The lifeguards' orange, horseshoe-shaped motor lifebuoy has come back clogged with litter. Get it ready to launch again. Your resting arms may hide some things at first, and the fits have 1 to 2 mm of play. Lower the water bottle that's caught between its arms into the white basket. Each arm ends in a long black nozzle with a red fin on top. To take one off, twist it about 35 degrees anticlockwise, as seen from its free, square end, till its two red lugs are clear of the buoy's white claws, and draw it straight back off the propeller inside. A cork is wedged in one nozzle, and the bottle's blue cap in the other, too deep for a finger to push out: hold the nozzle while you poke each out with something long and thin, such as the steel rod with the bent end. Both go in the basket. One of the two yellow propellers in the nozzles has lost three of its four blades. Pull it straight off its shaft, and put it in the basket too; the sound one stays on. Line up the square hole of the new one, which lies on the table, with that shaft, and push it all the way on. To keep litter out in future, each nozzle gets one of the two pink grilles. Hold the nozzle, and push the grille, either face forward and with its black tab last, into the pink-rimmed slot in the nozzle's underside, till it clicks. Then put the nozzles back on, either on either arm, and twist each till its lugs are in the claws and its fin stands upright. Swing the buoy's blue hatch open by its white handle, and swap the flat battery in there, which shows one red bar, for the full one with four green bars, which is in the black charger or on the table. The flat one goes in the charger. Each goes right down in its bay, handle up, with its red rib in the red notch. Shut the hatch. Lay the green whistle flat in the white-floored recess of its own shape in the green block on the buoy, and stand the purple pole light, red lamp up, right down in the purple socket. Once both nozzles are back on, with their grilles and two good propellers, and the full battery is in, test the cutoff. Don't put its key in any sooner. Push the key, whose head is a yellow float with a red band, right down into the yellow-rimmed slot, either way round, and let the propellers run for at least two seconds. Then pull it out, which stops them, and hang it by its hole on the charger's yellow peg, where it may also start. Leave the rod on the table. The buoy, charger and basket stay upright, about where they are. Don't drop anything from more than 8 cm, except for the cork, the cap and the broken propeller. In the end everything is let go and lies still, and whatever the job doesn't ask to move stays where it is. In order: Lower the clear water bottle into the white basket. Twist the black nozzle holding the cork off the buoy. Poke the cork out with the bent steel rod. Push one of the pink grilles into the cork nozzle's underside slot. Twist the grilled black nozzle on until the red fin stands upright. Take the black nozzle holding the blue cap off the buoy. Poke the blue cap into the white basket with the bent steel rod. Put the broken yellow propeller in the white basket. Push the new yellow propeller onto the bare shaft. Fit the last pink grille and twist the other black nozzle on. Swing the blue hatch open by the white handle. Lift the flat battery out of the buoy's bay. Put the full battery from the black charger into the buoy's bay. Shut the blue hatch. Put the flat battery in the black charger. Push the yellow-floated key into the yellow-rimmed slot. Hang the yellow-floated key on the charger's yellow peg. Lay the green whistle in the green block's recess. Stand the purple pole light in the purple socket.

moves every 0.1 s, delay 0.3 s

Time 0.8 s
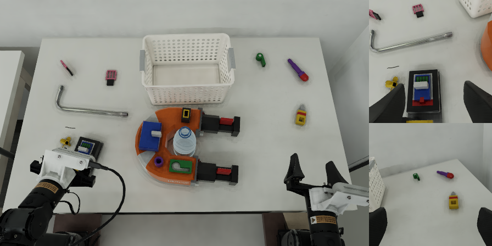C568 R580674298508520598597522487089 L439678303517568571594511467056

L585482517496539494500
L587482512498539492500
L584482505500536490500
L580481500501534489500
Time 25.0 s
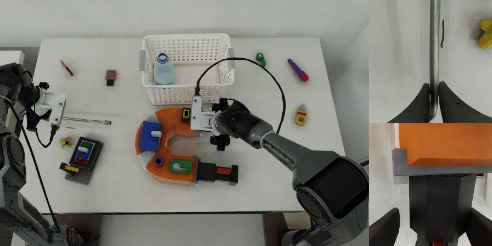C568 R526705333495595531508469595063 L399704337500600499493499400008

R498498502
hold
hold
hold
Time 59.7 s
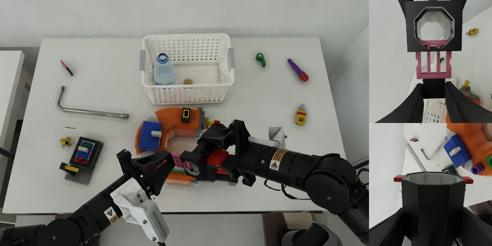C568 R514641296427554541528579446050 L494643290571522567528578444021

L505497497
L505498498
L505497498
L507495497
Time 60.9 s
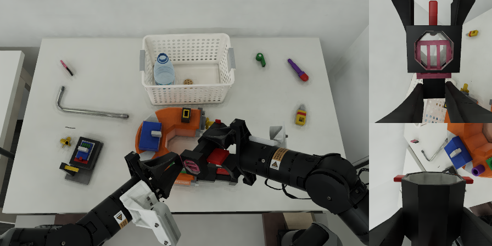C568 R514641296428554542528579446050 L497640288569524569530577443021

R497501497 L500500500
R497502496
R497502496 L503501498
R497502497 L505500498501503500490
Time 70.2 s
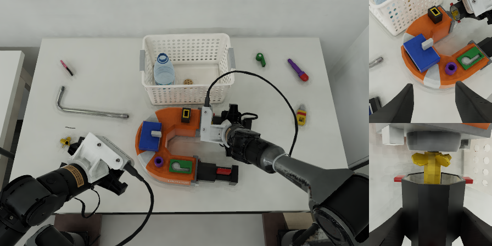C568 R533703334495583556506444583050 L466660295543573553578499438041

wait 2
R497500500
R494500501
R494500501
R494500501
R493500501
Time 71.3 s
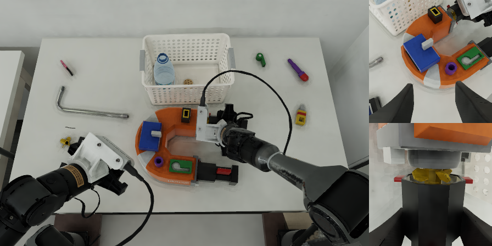C568 R529703334495583555506445583050 L466660295543573553578499438041

R494499501
R494499501
R495499500
R494499500
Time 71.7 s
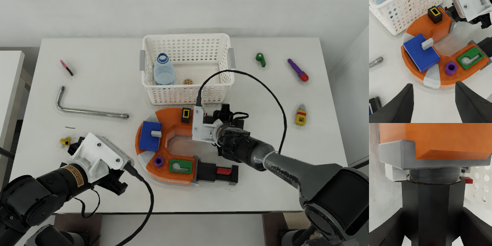C568 R527704334495583555506445583050 L466660295543573553578499438041

R493499501
R494499501
R496499500
R497499500
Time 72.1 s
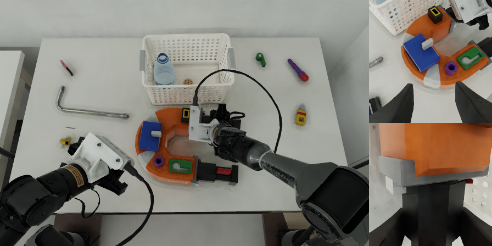C568 R525704334495583555506445583050 L466660295543573553578499438041

R497499501
R496499501
R497499501
R497499501
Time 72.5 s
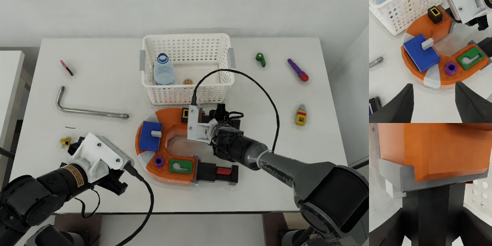C568 R525703334497584555507445583050 L466660295543573553578499438041

R500500500500500500490
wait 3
R500500500496499501490
R500500501492499502490
R499500501489498502490
R499500500488499503490
R499500500488499503490
R499500500488499503490
R499500500489499502490
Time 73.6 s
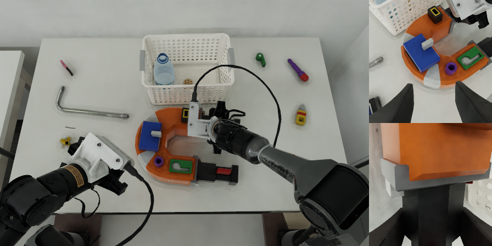C568 R524704334496589546507455589050 L466660295543573553578499438041

R499500499490500502490
R499500499493500502490
R499500499495500503490
R498500499497500503490
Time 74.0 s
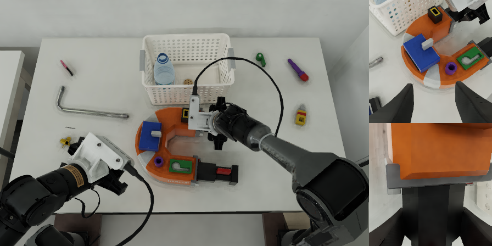C568 R525704334495594533507467594050 L466660295543573553578499438041

hold
hold
hold
hold
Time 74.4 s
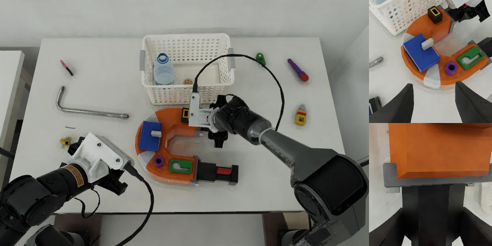C568 R524704334494595529507471595050 L466660295543573553578499438041

hold
hold
hold
hold
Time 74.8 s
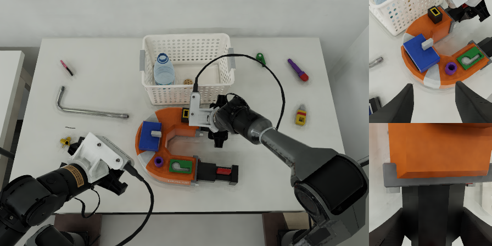C568 R524704334493596529508472596050 L466660295543573553578499438041

R500500501500500500514
R500500501500500500514
R500500500500500500509
R502501499
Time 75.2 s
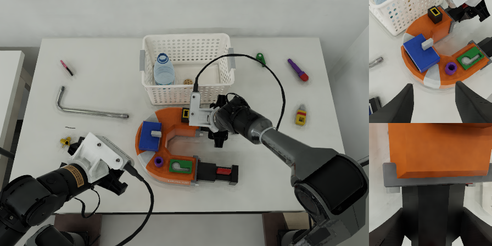C568 R524704334493595529508472596053 L466660295543573553578499438041

R503501499502501498500
R503501499505501498500
R503502499511501498500
R503501499516500498500
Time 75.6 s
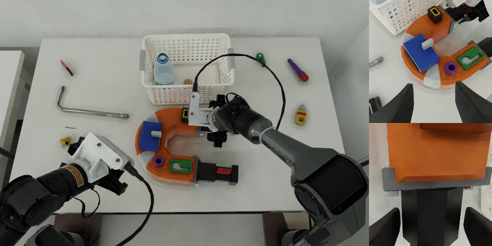C568 R524704335492595530508471595062 L466660295543573553578499438041

R503499500519500499500
R502498501521500499500
R502497502519501499500
R501497502516501499500
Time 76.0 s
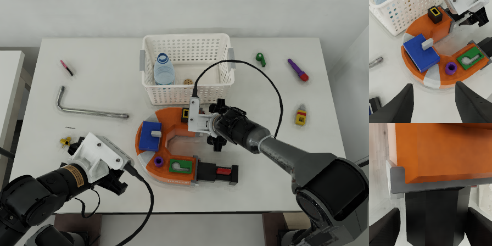C568 R524705334494590543508458590062 L466660295543573553578499438041

R503497502512500499500
R504497502509500498500
R505497502506500498500
R506496502504501498500
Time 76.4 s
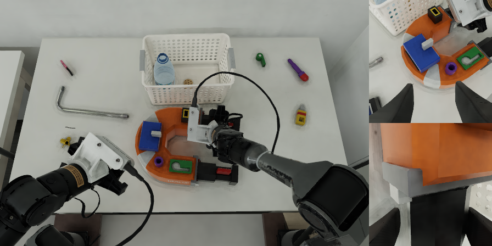C568 R524705334494581559509442581062 L466660295543573553578499438041

R507497502502501497500
R507497501502501497500
R507497502502501496500
R507498501502501497500
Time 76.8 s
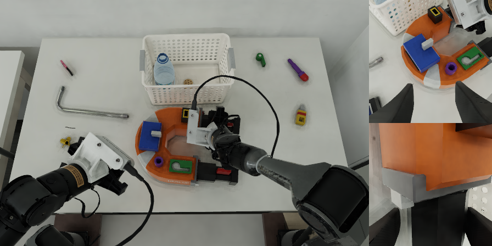C568 R523705334492579561508440579062 L466660295543573553578499438041

R507498502502501497500
R506498502
R504499502
R502500501
hold
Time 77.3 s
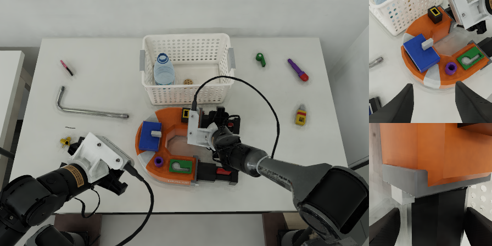C568 R524704334493578562507438578062 L466660295543573553578499438041

hold
hold
R500500500500500500477
R500500500499500500477
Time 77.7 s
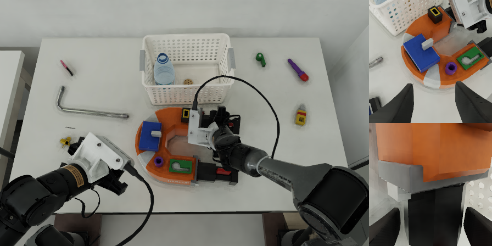C568 R524704335494578563507438578062 L466660295543573553578499438041

R500501500499500500487
R500501499499500500487
R499501499500500500487
hold
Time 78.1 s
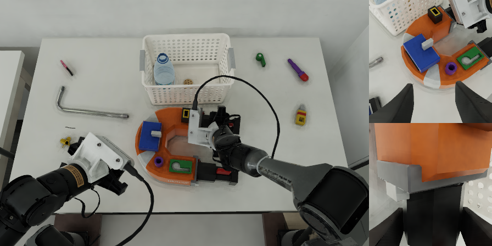C568 R524704335494578563507438578054 L466660295543573553578499438041

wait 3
R499499500495501498490
R499498500491502497490
R498498500488501497490
R498500500486500499490
R498500500486500502490
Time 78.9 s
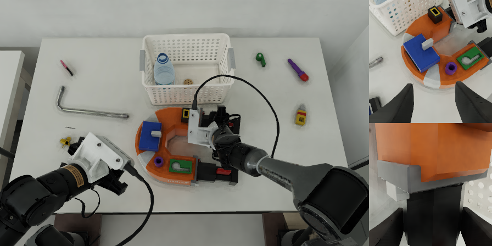C568 R524704334496580560507441580054 L466660295543573553578499438041

R497500500485500503490
R497500500487500503490
R497500500488500503490
R497500501491499502490
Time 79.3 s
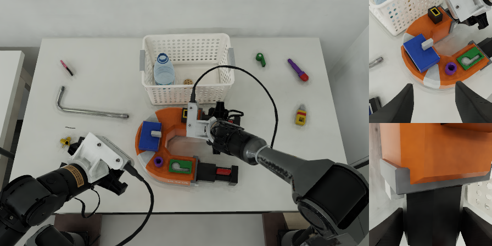C568 R524704334498589546507454588054 L466660295543573553578499438041

R497500501493500502490
R497499501496500502490
R497499501
R497499501
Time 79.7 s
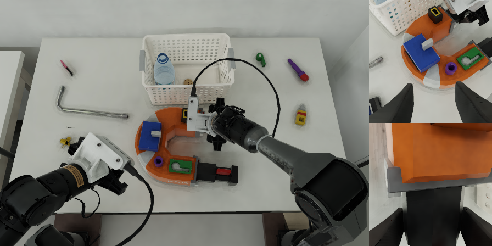C568 R524704334497593536507464593054 L466660295543573553578499438041

R500500500500500500490
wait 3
R500501500500500500514 L497503505499502501500
R500502500500500500511 L494506510499503503500
R499501500500500500506 L490510519499506505500
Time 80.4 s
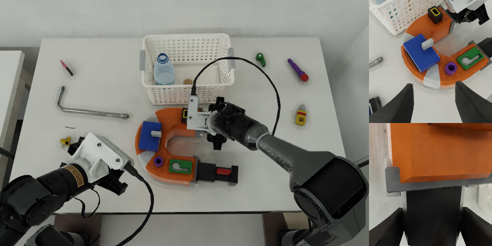C568 R524704334497594535507465594054 L466660295543573553578499438041

R496500503 L488512523498508506500
R495494501 L484516529497511508488
R495487499502500503500 L482519532495514508488
R496471492 L477524538494517510494
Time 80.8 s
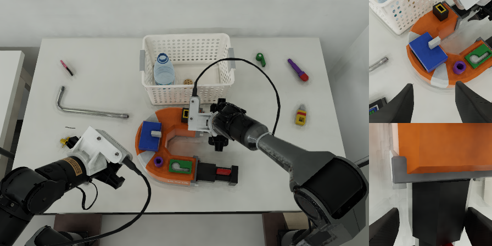C568 R526704333500595533507468594064 L462663301541576551576503435041

R497455486501500502500 L473527542493520512500
R495447476497499504500 L468530543492522513500
R494445470493499505500 L465532542491524514500
R493457462490499506500 L462534539490525514500
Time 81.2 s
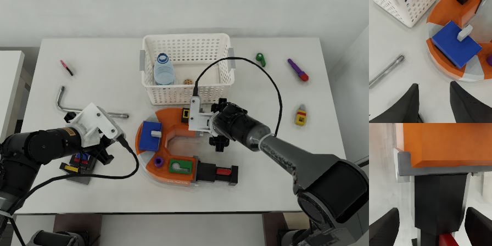C568 R526699330500595532508468595064 L452672316536584540564509424030

R492469456489500506500 L459534535490526516500
R492485454489500506500 L455534529490527517500
R491495453489500506500 L452533525489527518500
R492511455488500505500 L451531518488527518500
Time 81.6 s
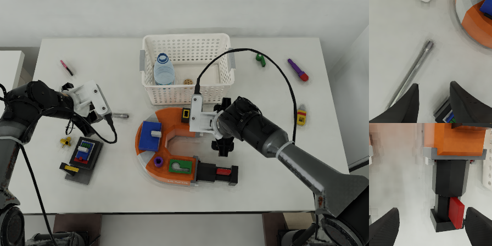C568 R525684318496598521509479597064 L438685335527593524540512409030

R494522456487501505500 L450529512488526518500
R495527466489501504500 L458520502489521514500
R493527475491502505500 L466511496491517511500
R493520486495502504500 L478500490492511507500
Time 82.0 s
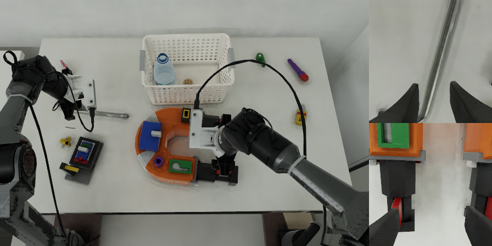C568 R524684303492599509508492599064 L420701348509599510508510401030

R493515492496501504500 L487493488494507504500
R494510496498501503500 L494487486495503502500
R495507498 L498484484495501500500
R496506498 L500482484496500499500
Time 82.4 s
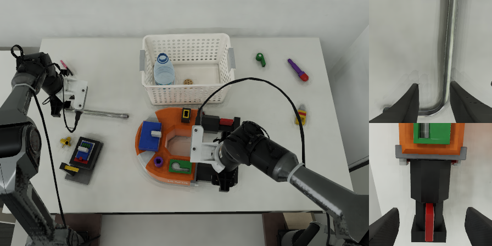C568 R524691297489599502509499600064 L410709352499600504492504400030

R496505499 L501482484496500499500
R496505499 L502482484496500499500
R496505499 L502482484496500499500
R497504499 L501483485496500499500
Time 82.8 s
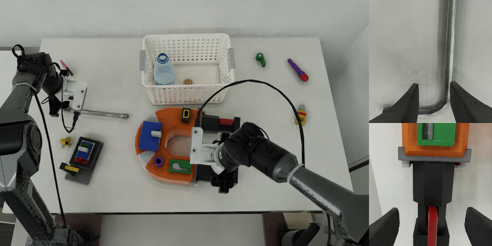C568 R523691296489599501509500600064 L409709352499600504490504401030

R498504499 L501488488497500499500
R499503499 L501494491
R500502500 L501499495
L501501496
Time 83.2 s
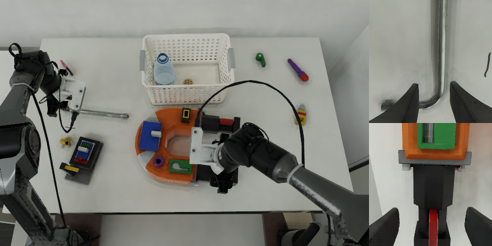C568 R523692296487599501510500600064 L410705349499600502490502400030

L501502497
L501501498
L501501500
hold
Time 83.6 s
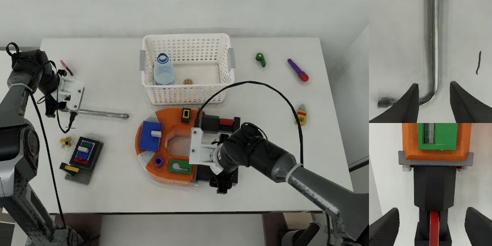C568 R522692296487599501510501600064 L410705348499600501490501400030

hold
R499506501 L500505500
R498513502 L500510499499499500500
R497521502 L500516500
R496525502 L500521502
R496524502 L499524503
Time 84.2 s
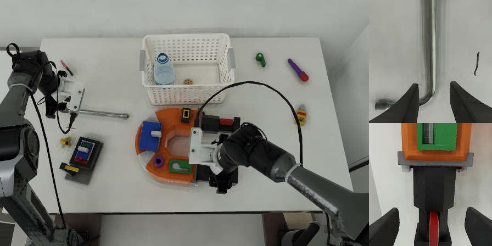C568 R522694296487599500510501599064 L410705347500600500490500400030

R496522501 L499523503
R497515501 L499517503
R498510501 L500513504
R499505500 L500509503
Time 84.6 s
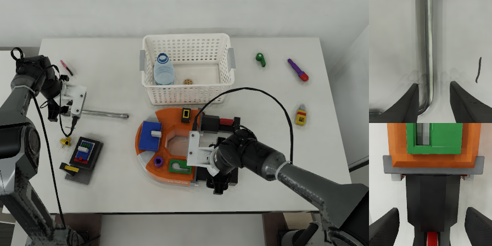C568 R521702297488599500511501599064 L410711347499600499491499400030

R500502500 L500507503
L500505502
L500505502
L500505502
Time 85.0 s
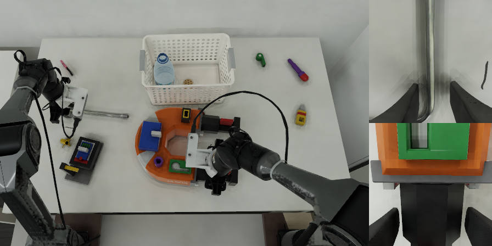C568 R521705297487599500511501599064 L410713347499600499491499400030

L500505503
L500504502
L500502501
hold
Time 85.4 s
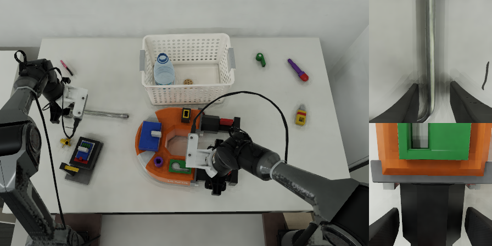C568 R521705297487599500510501599064 L410713347499600500491500400030

hold
R500499500500500500472 L500501501500499500470
R500499500500500500472 L500501501500499500470
R500499500500500500485 L500500500500500500485
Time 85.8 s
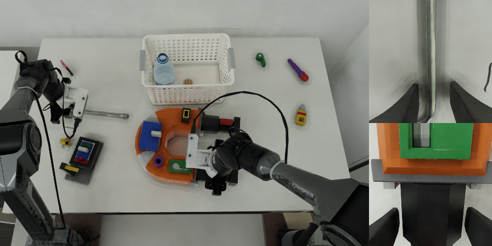C568 R521705297488599500510501599064 L410714347499600500491499400030

R500499500500500500487 L500500499500500500493
R500499500500500500487 L500500499500500500493
R500500500500500500487 L500501499500500500493
hold
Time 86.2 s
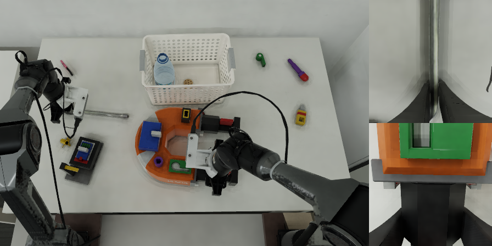C568 R521705297488599500510501599050 L409714348499600500491500400008

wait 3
R500499500504500499490 L500494499
R500499500507500499490 L500487499
R499500500514501499490 L500478498
R499500501520501498490 L501469498
R499500500523501498490 L500468501
R499500500524501498490 L500470503
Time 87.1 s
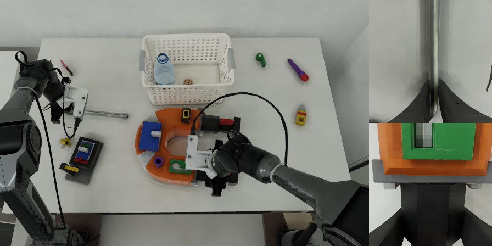C568 R521705297489599507510494599050 L410714347500600499491499400008

R499501500524501498490 L499478503
R500501501524500498490 L499483503
R500501501522500498490 L499486503
R500501501520500498490 L499487503
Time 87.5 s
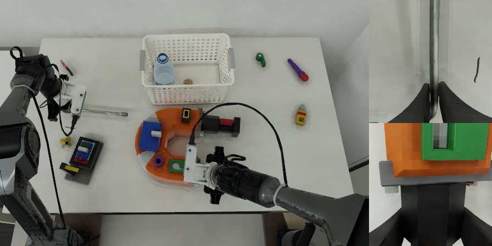C568 R521705297492594533511468594050 L410708346500600498491498400008

R500500502515499497490 L499487503
R499500502511497497490 L499487503
R499500502507497497490 L499489503
R499500502505496497490 L499493502
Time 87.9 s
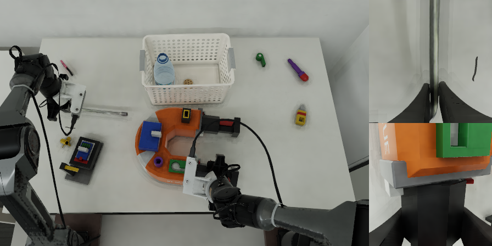C568 R521704297493584553514448584050 L410707347500600499491499400008

R501500502503496497490 L500497501
R504500502503496497490
R506501502502496497490
R508501501502496497490
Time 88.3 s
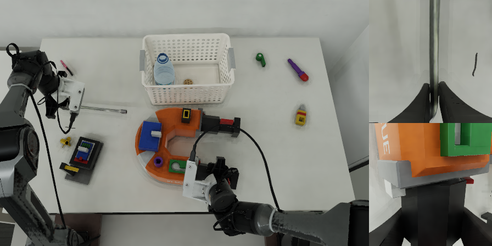C568 R521704297493583555515446583050 L410705347500600500491500400008

R506501501502496497490
R504500502502496497490
R502499503502496497490
R501499503502496497490
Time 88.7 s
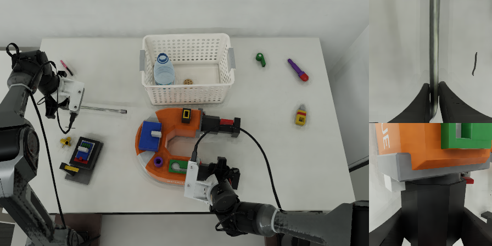C568 R523705296494583555514446583050 L410705347500600500491500400008

R501499503502497498490
R501499503502497498490
R500499503502497498490
R500499502502498498490
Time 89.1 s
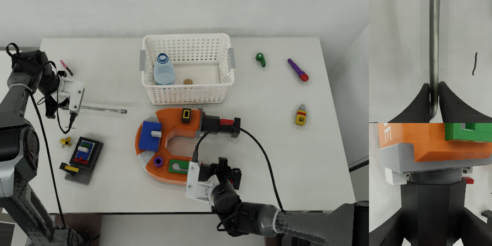C568 R523705296494583555513446583050 L410705347500600500491500400008

hold
hold
hold
hold
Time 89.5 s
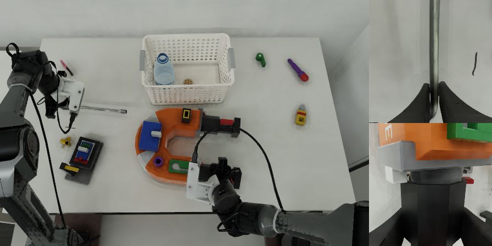C568 R523705297493583556510445583050 L410705347500600500491500400008

hold
hold
R505500500
R509500500
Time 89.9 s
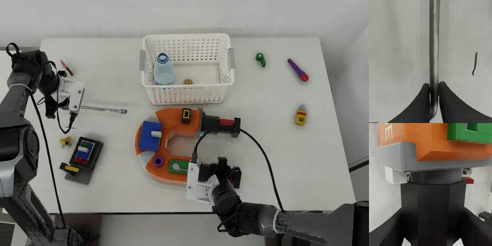C568 R523704297493582556509444583050 L410705347500600500491500400008

R513501500500500501490
R515500499
R521500499 L502494498501497498493
R527500499 L505488496503495497493
R529500500 L511475492507489494493
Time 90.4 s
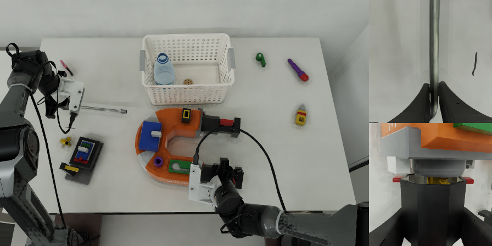C568 R525705296492582556507444583050 L410705347500600500491500400008

R528500500 L517466488510485491493
R520499501 L521461487512482489493
R515499501 L523460489513482489493
R508494502500503504490 L524462489513482488493
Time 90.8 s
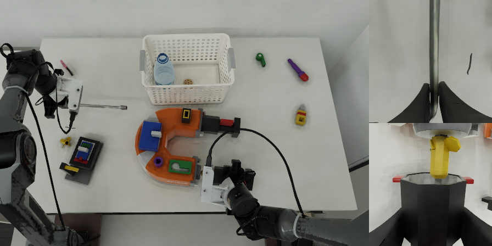C568 R534705295492582556508445583050 L412697345503600506500506400008

R505489502500505507490 L525464489513482487493
R503474503500510515490 L527466488513483485493
R503462503500514523490 L529467489513483484493
R503449506499519529490 L532467489513484483493
